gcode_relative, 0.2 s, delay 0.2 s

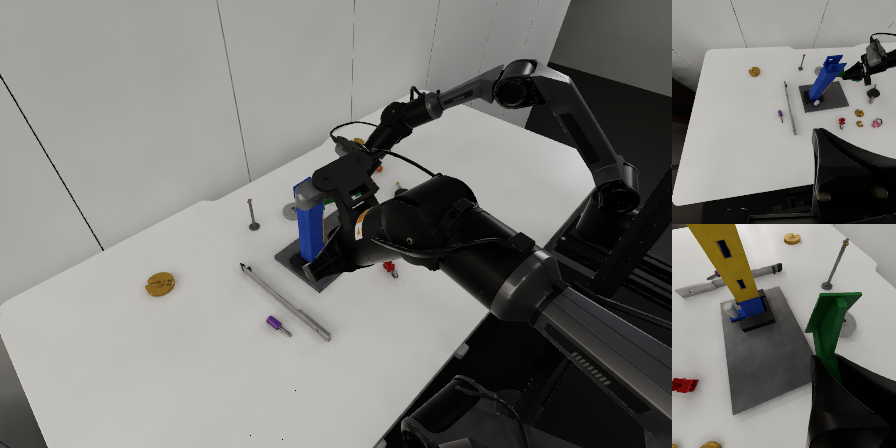R 476 -21 68, 21 68 -70, 95 -31 -1, 14. L 222 257 292, 65 -9 -76, -11 -99 3, 0. Camera -30 517 686, 50 -52 -69, -72 -69 0

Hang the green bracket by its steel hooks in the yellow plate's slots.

T1 G91 G1 X-14.8 Y10.4 Z3.5 A-0.2 B0.1 C4.7 S0.0
